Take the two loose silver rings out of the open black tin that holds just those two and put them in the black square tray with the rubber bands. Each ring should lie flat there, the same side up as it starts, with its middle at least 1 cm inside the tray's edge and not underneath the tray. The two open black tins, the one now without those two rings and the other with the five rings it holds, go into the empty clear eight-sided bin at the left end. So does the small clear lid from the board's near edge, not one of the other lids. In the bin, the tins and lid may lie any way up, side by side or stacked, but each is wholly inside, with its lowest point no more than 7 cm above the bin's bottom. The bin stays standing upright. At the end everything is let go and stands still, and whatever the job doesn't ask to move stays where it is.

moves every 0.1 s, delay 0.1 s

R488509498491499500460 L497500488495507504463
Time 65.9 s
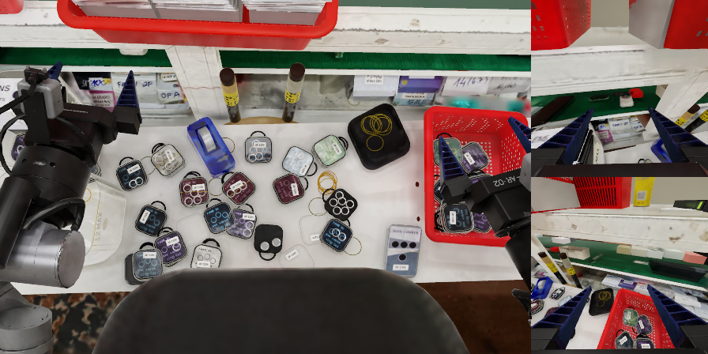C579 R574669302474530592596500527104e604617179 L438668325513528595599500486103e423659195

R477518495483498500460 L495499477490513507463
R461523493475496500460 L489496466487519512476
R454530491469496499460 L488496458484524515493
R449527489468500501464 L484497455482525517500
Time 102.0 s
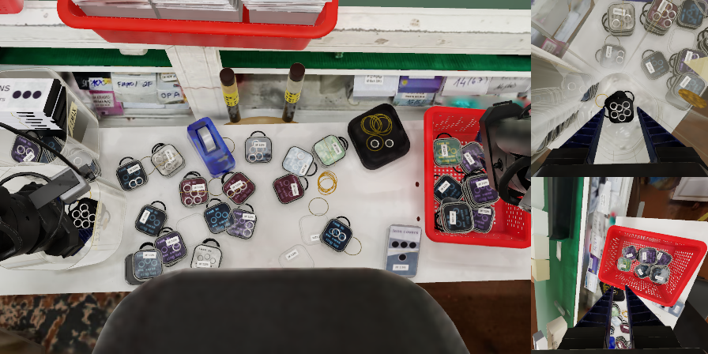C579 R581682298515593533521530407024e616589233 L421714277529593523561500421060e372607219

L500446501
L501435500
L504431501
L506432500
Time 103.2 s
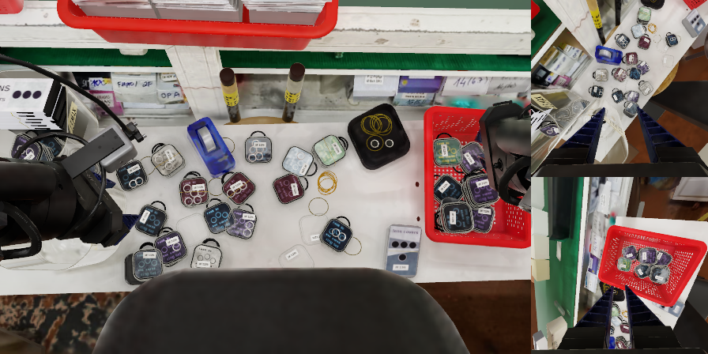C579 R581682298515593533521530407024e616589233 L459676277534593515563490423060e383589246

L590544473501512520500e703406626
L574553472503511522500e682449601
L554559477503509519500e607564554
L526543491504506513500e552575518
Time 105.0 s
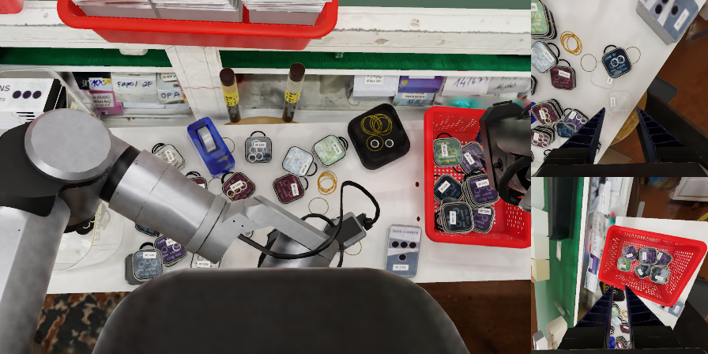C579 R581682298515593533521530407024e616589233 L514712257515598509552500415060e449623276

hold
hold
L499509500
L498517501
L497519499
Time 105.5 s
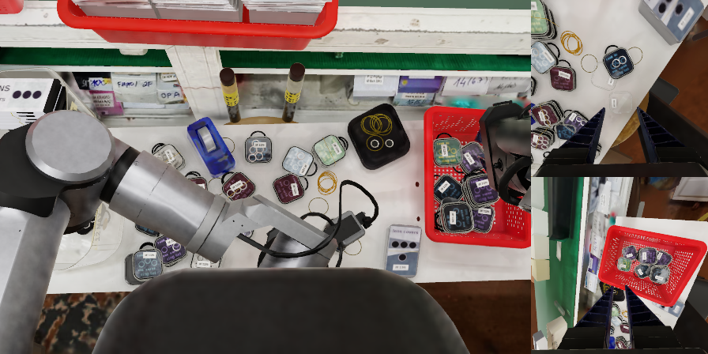C579 R581682298515593533521530407024e616589233 L513716258515598509552500415060e449624276

L499517499
L500514498
L500511499
L500506499e498509495
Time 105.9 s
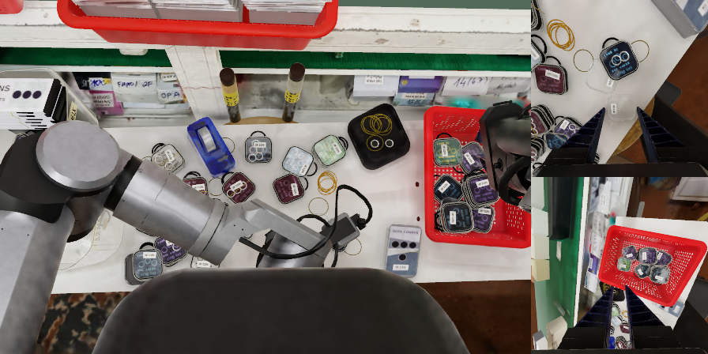C579 R581682298515593533521530407024e616589233 L513721258515599509553500415060e449627274

L500502499e498507496
L500501498
hold
hold
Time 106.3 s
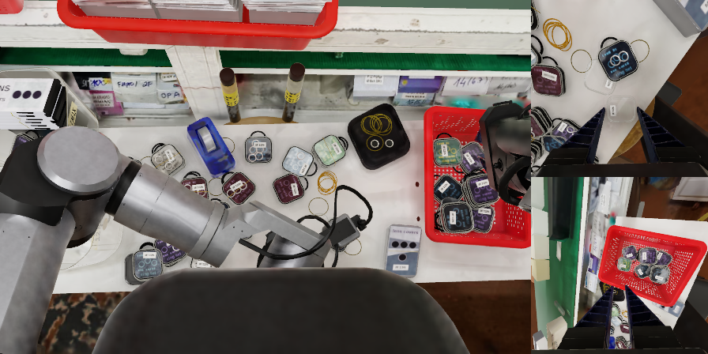C579 R581682298515593533521530407024e616589233 L513722257515598509552500415061e448629273

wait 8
L499501499500500500469
L499501499500500500469
L499501499500500500480
L499501499500500500481
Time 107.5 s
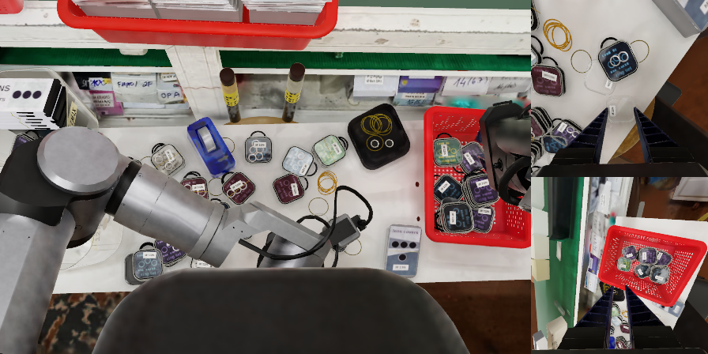C579 R581682298515593533521530407024e616589233 L514722257515598509552500415049e448628274

L499501499500500500481
L499501499500500501482
L499489499
L499477499
L494464503
L486458506
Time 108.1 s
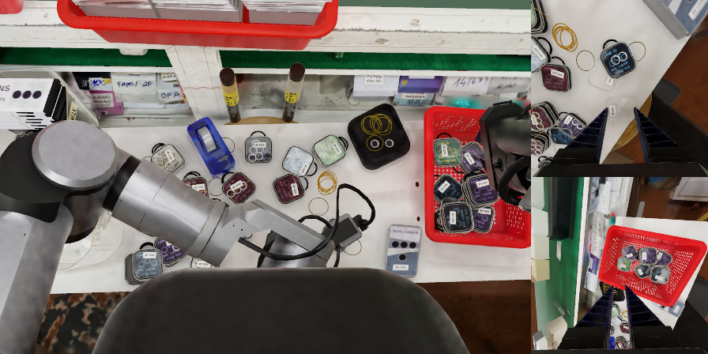C579 R581682298515593533521530407024e616589233 L512716257514599509552501415049e447626275

L483466508e476485508
L484476506e477491504
L490489501
L498496500
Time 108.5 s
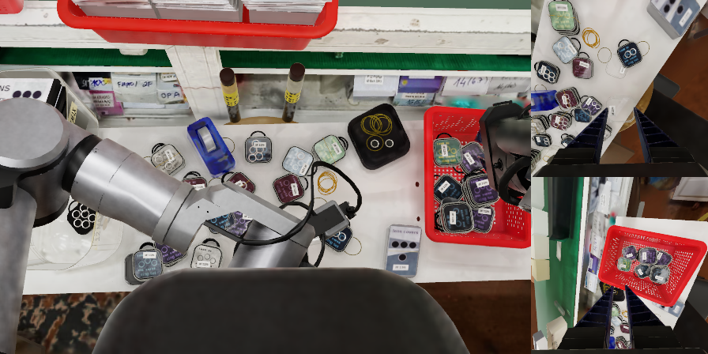C579 R581682298515593533521530407024e616589233 L506704260514599510553501415049e440620278

hold
hold
L488491506500499499490
L476483512501499498490
L463474519502499497490
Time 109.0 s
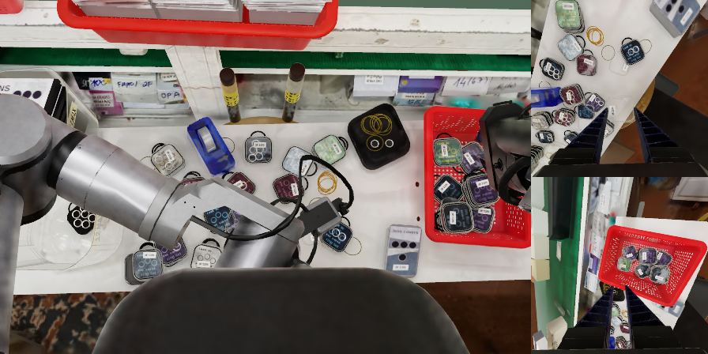C579 R581682298515593533521530407024e616589233 L502701262515598510553500415049e434617278

L455468521502499496490
L451466525503498496490
L452465524502498496490e434470475
L451466524502498496490e436470466
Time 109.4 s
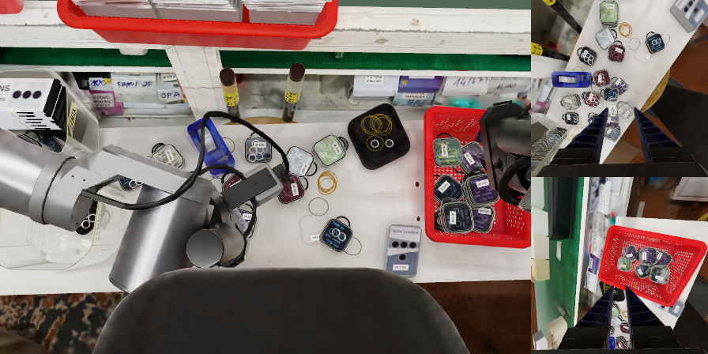C579 R581682298515593533521530407024e616589233 L480687273520597513555500416049e407603272

L449467523503497496490
L445472518503497496490
L442476514503497496490
L438485505502497497490
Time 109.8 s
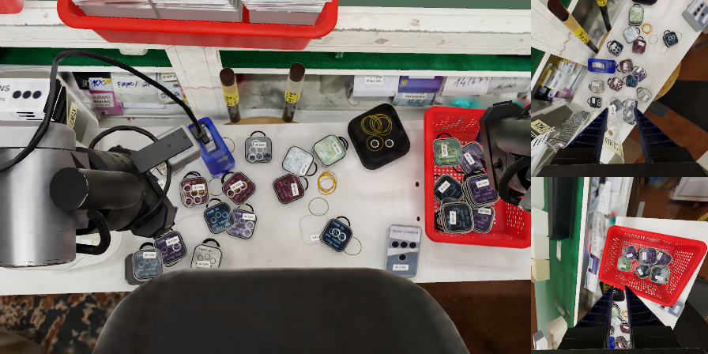C579 R581682298515593533521530407024e616589233 L461676281524595517557500418049e386590255

L436491499502497497490
L435498491501497497490
L435502489501496497490
L448504490501496498490
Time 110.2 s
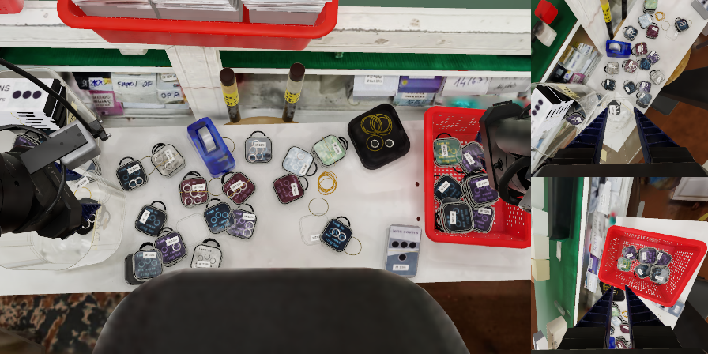C579 R581682298515593533521530407024e616589233 L432672279530593521558500419049e375574226

L459503492501496499490
L480502495
L492502499
hold
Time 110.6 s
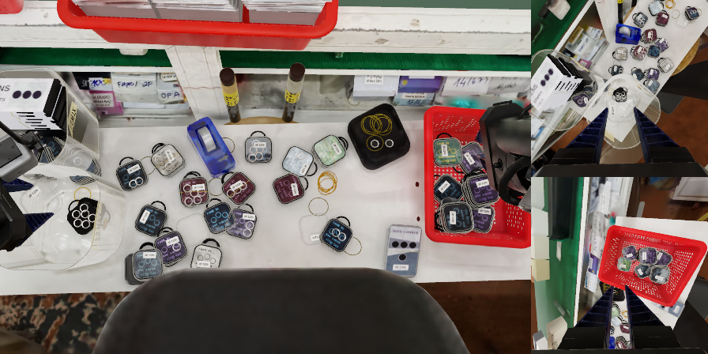C579 R581682298515593533521530407024e616589233 L421673277529593523561500421049e375569217

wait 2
L501514499
L501527499
L501540497
L500548498
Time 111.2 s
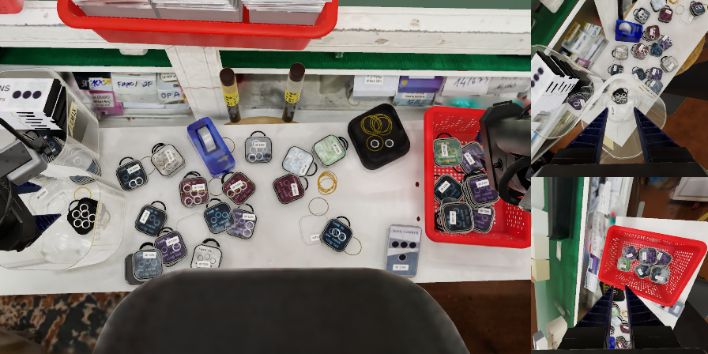C579 R581682298515593533521530407024e616589233 L421680278529593524561501421049e375573220

L500553497
L500553497
L499547497
L499541497
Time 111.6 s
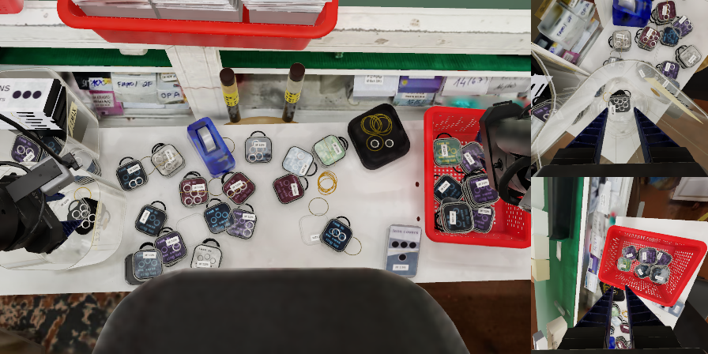C579 R581682298515593533521530407024e616589233 L422701278530593523561500421049e373585230

L499530499
L499522498
L499511500
L500504499
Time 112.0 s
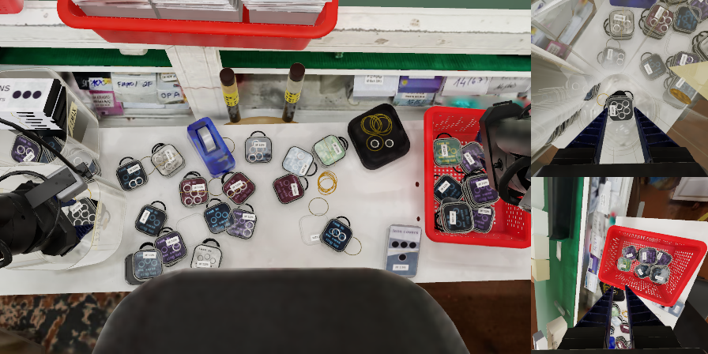C579 R581682298515593533521530407024e616589233 L422712277530593523561500421049e373593234

hold
hold
L500500500500500500514
L500500500500500500508
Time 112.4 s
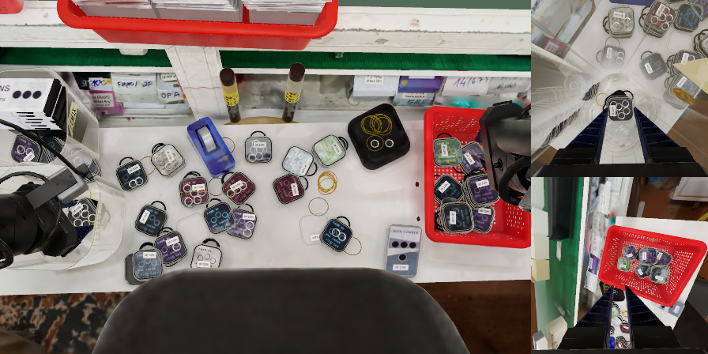C579 R581682298515593533521530407024e616589233 L421713277530593523561500421050e374594234

L500500500500500500505
hold
hold
hold
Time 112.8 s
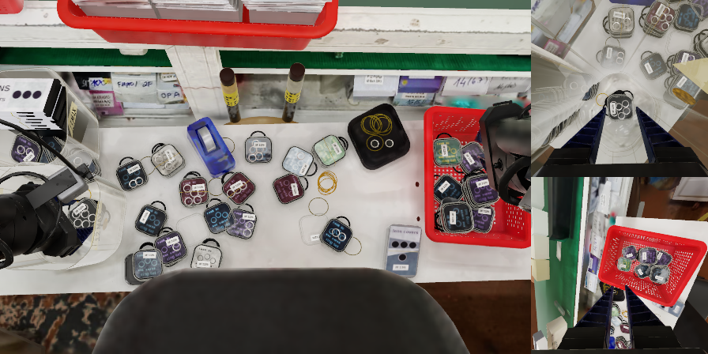C579 R581682298515593533521530407024e616589233 L421713277530593523561500421057e373593234

L500484500
L500468500
L500449502
L501437501
L502432503
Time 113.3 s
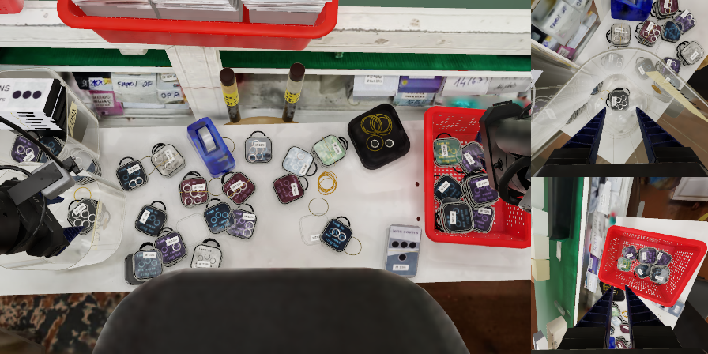C579 R581682298515593533521530407024e616589233 L421698276529593522562499421057e373583228

L502433503
L502446503
L501460503
L501479501
